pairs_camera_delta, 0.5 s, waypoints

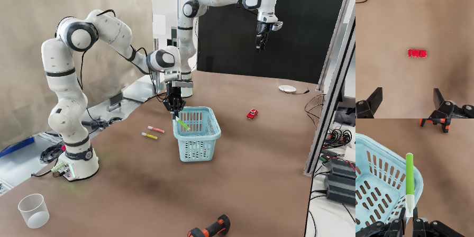R -12 -8 1256, 6 100 -5, -79 2 -61, 14. L 509 -419 1535, 0 87 49, -56 40 -72, 80. Camera 857, 0 -86 -50

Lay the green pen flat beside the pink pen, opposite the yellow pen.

R: position x=-97 y=-88 z=+162 rotation rx=+5.8 ry=-8.7 rz=-15.2 grip=-14 | L: position x=+6 y=+57 z=+29 rotation rx=+0.2 ry=+15.6 rz=+8.5
